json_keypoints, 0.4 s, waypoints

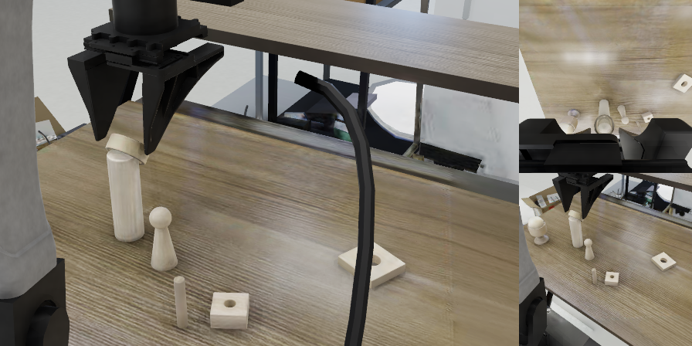R 268 118 110, -3 -1 -100, 1 -100 1, 55. Camera -161 -277 402, 74 44 -51, 51 -86 0
{"arm": {"points": [271.6, 119.2, 229.7, 267.7, 155.2, 109.3, 268.8, 80.5, 110.1]}}

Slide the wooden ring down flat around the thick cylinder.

{"arm": {"points": [271.7, 118.8, 215.7, 271.1, 155.9, 95.6, 272.2, 80.8, 95.9]}}
